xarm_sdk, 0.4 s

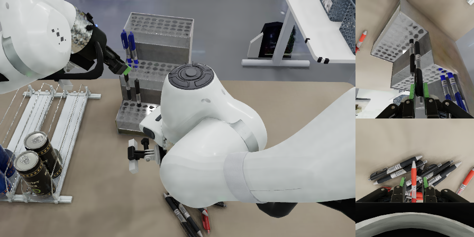R 355 -17 74, 0 2 -100, 98 18 0, 29. L 611 128 205, 34 -48 -81, 81 58 0, 15. Camera 8 5 719, 65 -2 -76, 0 -100 2
right.set_servo_cartesian([354.6, -17.3, 74.2, 179.8, -0.9, 100.3])
right.set_gripper_position(279)
left.set_servo_cartesian([610.6, 128.0, 205.0, -179.7, 35.6, 125.6])
left.set_gripper_position(144)

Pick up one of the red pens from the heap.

right.set_servo_cartesian([355.4, -17.9, 60.6, 180.3, 1.5, 100.3])
right.set_gripper_position(270)
left.set_servo_cartesian([610.6, 128.0, 205.0, -179.7, 35.7, 125.7])
left.set_gripper_position(0)
